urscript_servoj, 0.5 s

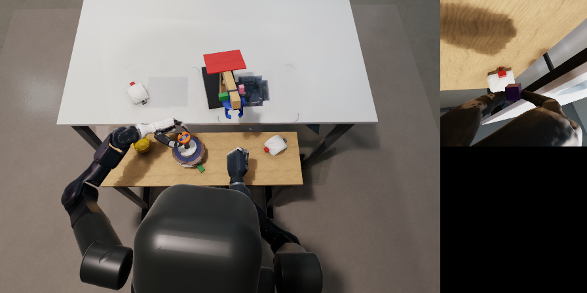R joints -11 -10 45 -18 -133 5 51, 403 -117 19, 58 -49 -65, 78 57 26, 16, tips -1 93 167, 6 134 172, -6 102 117, -26 105 118, -44 107 116. L joints -37 41 -31 3 -11 12 -37, 435 108 102, -28 -81 -52, 94 -33 0, 46, tips -6 74 182, -5 141 187, 9 98 122, 27 101 123, 45 104 119. Camera 12 -37 1085, 37 1 -93, 4 -100 0
servoj([-0.1997, -0.1668, 0.7826, -0.3186, -2.3249, 0.0864, 0.8938]) # right
rq_move(211) # right
set_thumb([-0.001, 0.093, 0.167]) # right
set_index([0.006, 0.134, 0.172]) # right
set_middle([-0.006, 0.102, 0.117]) # right
set_ring([-0.026, 0.105, 0.118]) # right
set_little([-0.044, 0.107, 0.116]) # right
servoj([-0.6462, 0.7174, -0.5451, 0.0593, -0.1902, 0.2013, -0.6521]) # left
rq_move(127) # left
set_thumb([-0.006, 0.074, 0.182]) # left
set_index([-0.005, 0.141, 0.187]) # left
set_middle([0.009, 0.098, 0.122]) # left
set_ring([0.027, 0.101, 0.123]) # left
set_little([0.045, 0.104, 0.119]) # left

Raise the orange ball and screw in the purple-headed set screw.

servoj([-0.1487, -0.2431, 0.6515, -0.5543, -2.0025, 0.1247, 0.7747]) # right
rq_move(255) # right
rq_move(171) # left
set_index([-0.005, 0.140, 0.187]) # left
